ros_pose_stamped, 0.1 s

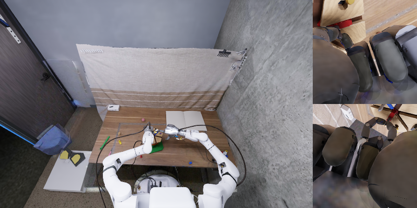R 528 -11 270, 14 51 -85, -54 -68 -49, 92, tips -25 -114 238, -28 -220 239, 4 -138 136, 28 -137 128, 36 -151 114. L 574 97 197, -2 4 -100, 94 34 -1, 5, tips -48 160 215, -47 172 217, -24 140 124, -1 144 121, 16 150 113. Camera -42 73 1317, 67 -2 -74, -2 -100 1
right_pose: {position: {x: 0.5275, y: -0.0106, z: 0.2699}, orientation: {x: -0.917, y: 0.290, z: 0.012, w: 0.273}}
right_gripper: {position: 0.0923}
right_thumb: {thumb_x: -0.0246, thumb_y: -0.1142, thumb_z: 0.2383}
right_index: {index_x: -0.0283, index_y: -0.2196, index_z: 0.2385}
right_middle: {middle_x: 0.0037, middle_y: -0.1382, middle_z: 0.1361}
right_ring: {ring_x: 0.0282, ring_y: -0.1369, ring_z: 0.1278}
right_little: {little_x: 0.0363, little_y: -0.1508, little_z: 0.1141}
left_pose: {position: {x: 0.5744, y: 0.0968, z: 0.1969}, orientation: {x: -0.576, y: -0.817, z: -0.009, w: 0.019}}
left_gripper: {position: 0.0048}
left_thumb: {thumb_x: -0.0480, thumb_y: 0.1602, thumb_z: 0.2155}
left_index: {index_x: -0.0473, index_y: 0.1718, index_z: 0.2167}
left_middle: {middle_x: -0.0242, middle_y: 0.1401, middle_z: 0.1244}
left_ring: {ring_x: -0.0008, ring_y: 0.1442, ring_z: 0.1214}
left_little: {little_x: 0.0160, little_y: 0.1504, little_z: 0.1132}

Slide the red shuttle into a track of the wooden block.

right_pose: {position: {x: 0.5275, y: -0.0106, z: 0.2700}, orientation: {x: -0.917, y: 0.291, z: 0.012, w: 0.274}}
right_gripper: {position: 0.0940}
right_thumb: {thumb_x: -0.0245, thumb_y: -0.1147, thumb_z: 0.2384}
right_index: {index_x: -0.0278, index_y: -0.2187, index_z: 0.2387}
right_middle: {middle_x: 0.0036, middle_y: -0.1383, middle_z: 0.1359}
right_ring: {ring_x: 0.0283, ring_y: -0.1368, ring_z: 0.1279}
right_little: {little_x: 0.0363, little_y: -0.1509, little_z: 0.1140}
left_pose: {position: {x: 0.5745, y: 0.0967, z: 0.1971}, orientation: {x: -0.577, y: -0.816, z: -0.010, w: 0.018}}
left_gripper: {position: 0.0274}
left_thumb: {thumb_x: -0.0497, thumb_y: 0.1577, thumb_z: 0.2169}
left_index: {index_x: -0.0480, index_y: 0.1737, index_z: 0.2176}
